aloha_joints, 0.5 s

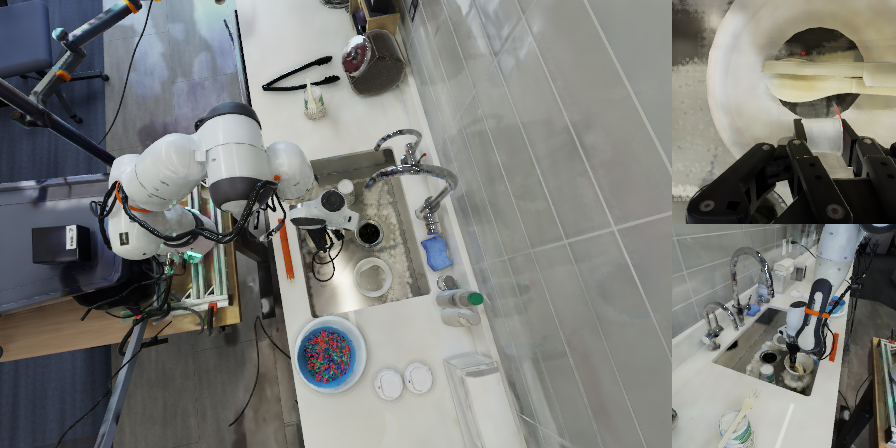R joints 1 46 -1 -132 5 178 -25, 466 -15 41, -1 -1 -100, -34 94 -1, 31. Camera 433 -297 1244, 4 24 -97, 99 -16 0
[0.013, 0.797, -0.023, -2.299, 0.079, 3.103, -0.438, 0.35]

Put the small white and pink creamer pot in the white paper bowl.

[-0.021, 0.836, 0.002, -2.275, 0.072, 3.127, -0.457, 0.23]
